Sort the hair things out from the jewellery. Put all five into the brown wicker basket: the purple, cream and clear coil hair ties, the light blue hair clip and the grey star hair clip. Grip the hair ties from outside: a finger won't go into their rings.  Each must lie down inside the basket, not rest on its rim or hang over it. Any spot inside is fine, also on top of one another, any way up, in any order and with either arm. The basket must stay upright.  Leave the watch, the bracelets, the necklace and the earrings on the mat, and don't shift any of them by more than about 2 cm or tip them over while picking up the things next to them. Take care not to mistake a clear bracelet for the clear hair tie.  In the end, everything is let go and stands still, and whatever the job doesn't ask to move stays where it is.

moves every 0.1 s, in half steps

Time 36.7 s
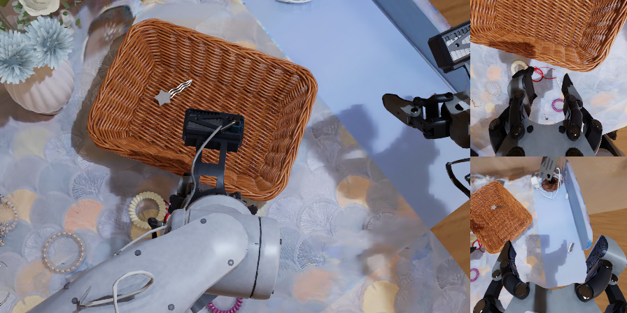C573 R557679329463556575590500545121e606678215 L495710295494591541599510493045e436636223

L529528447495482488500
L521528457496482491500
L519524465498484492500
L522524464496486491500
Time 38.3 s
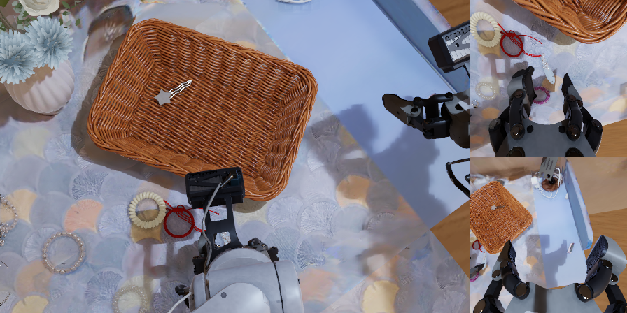C573 R557679329463556575590500545121e606678215 L501721282495593536599499515045e447661204

hold
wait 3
L500520504
L499540511
L498544508
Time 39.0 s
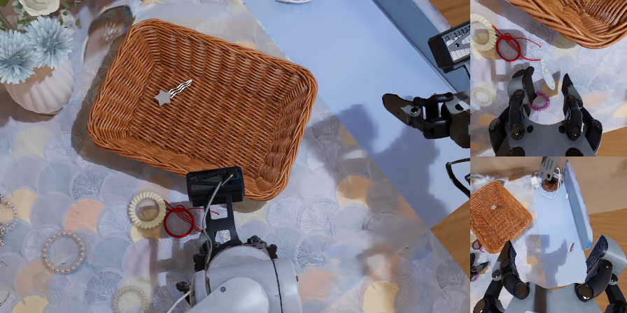C573 R557679329463556575590500545121e606678215 L501726284495593537599499515045e450663203

L499536506e534526475
L501522503e533524473
L503516495
L501506498500500500460
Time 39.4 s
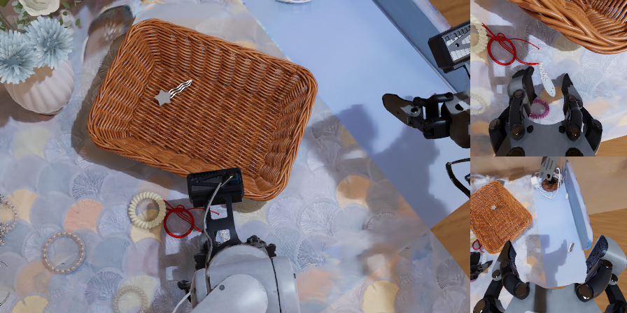C573 R557679329463556575590500545121e606678215 L501730285495593537599499515039e454666200

L498502499500500500460
L499502497498500499468
L501502498498500499486
L501502498500500500486
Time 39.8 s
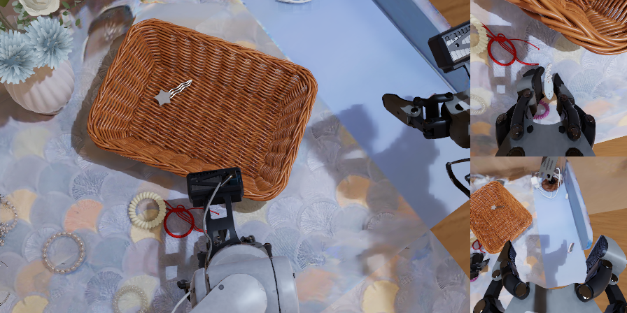C573 R557679329463556575590500545121e606678215 L501730285495593537599499515015e454666200

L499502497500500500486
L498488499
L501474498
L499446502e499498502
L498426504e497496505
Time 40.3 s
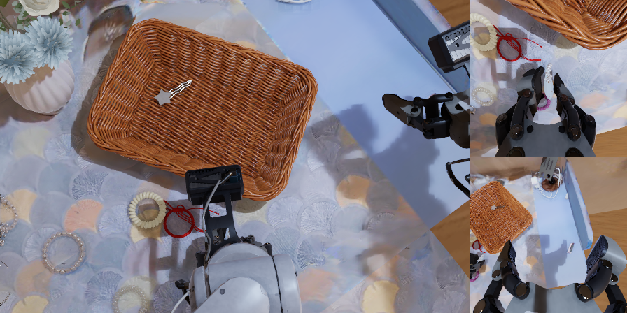C573 R557679329463556575590500545121e606678215 L501723284495593535599500515013e453665200

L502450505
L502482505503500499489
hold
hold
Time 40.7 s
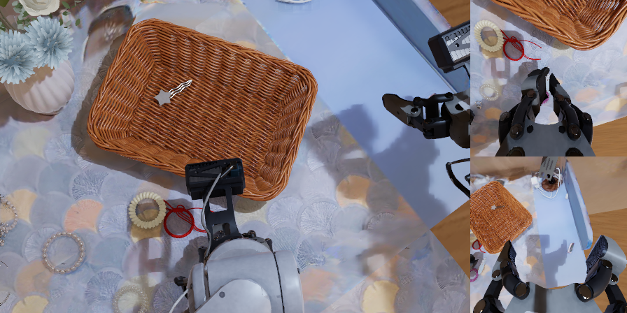C573 R557679329463556575590500545121e606678215 L501719284496593536599499514000e453665200

L496500482495514502540
L493500464490530501540
L491502454488536500540
L491502454490534501536
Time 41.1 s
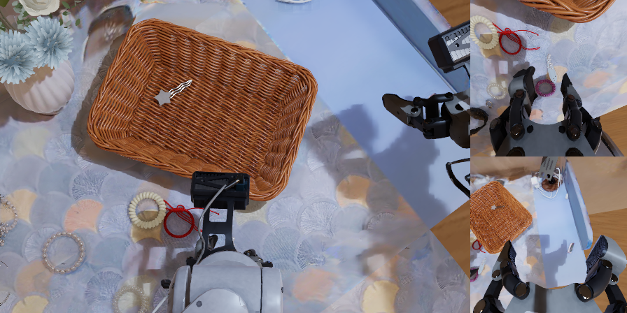C573 R557679329463556575590500545121e606678215 L500719277502595530600500494048e447663198

L495502472495520502523
L497502476493518501511
L498504471493522501500e465474510
L494502474495520502500e458470513
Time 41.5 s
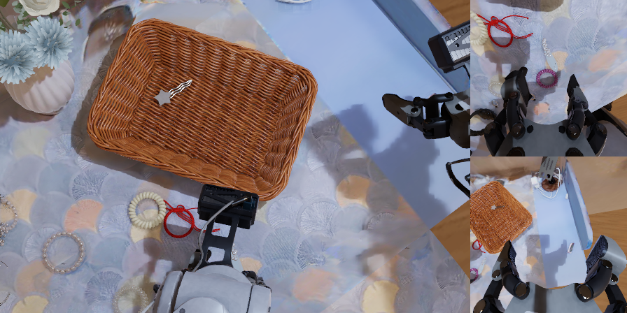C573 R557679329463556575590500545121e606678215 L500720271506597525598499480064e442660198

L493500484496514503500
L499502490497512501500
L500506488497512501500
L499506486496512500500e478476515
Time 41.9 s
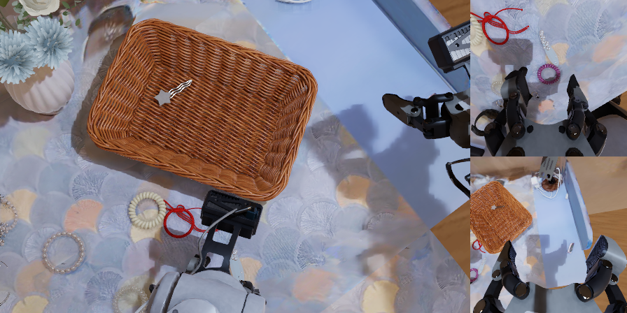C573 R557679329463556575590500545121e606678215 L499721269507597522596500472064e439658198

L499506486496512500500e473472519
L493504492498512504500
L497506489496512503500
L499504493497508501500
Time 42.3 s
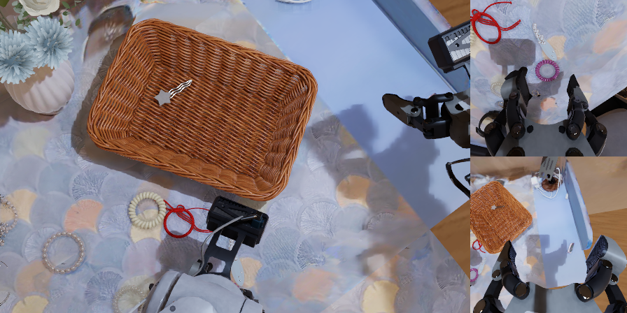C573 R557679329463556575590500545121e606678215 L499722266508598519593499463064e436654201

Le490486510
Le490486510
hold
hold
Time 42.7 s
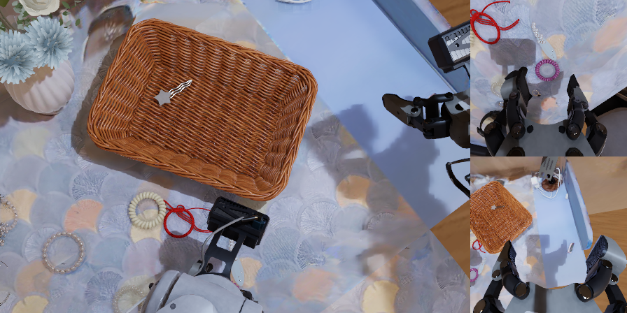C573 R557679329463556575590500545121e606678215 L499722266508598518593499463064e435653202

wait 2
L499520502
L498540504
L500544500
L503538499
